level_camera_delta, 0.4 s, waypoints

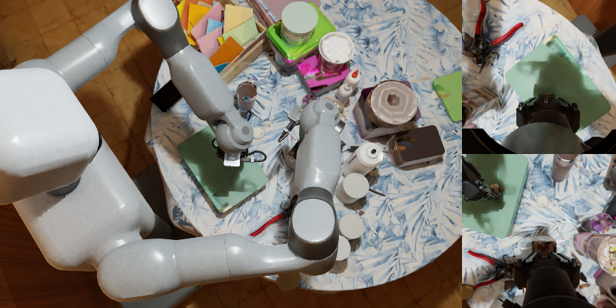R 218 1291 372, -1 100 0, 61 1 79, 15. L 3 1324 355, 0 100 -1, -100 0 7, 11. Camera 1393, 0 96 27, 100 0 0

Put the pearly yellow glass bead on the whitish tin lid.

R504464500501500499501 L504466508501500500495
